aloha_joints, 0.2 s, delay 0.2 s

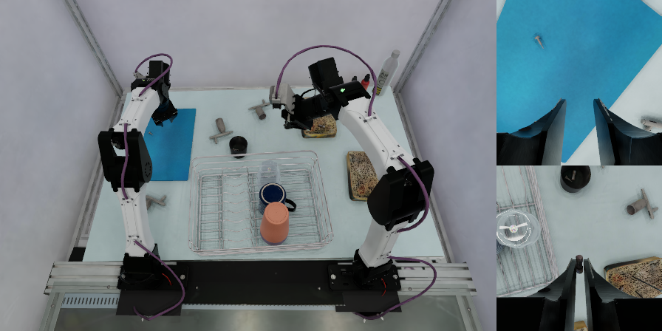R joints 19 104 102 -55 -35 -58, 389 -90 232, 25 69 -68, 97 -12 23, 6. L joints -2 128 116 -52 -17 -31, 514 322 105, 42 28 -86, 54 -84 -1, 29. Camera -177 1 952, 51 3 -86, 1 -100 -3
[-0.026, 2.233, 2.016, -0.902, -0.303, -0.535, 0.34, 0.340, 1.807, 1.787, -0.959, -0.607, -1.006, 0.07]

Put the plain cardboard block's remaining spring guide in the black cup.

[0.085, 2.384, 2.121, -0.896, -0.426, -0.726, 0.40, 0.488, 2.165, 2.009, -0.761, -0.672, -0.760, 0.00]
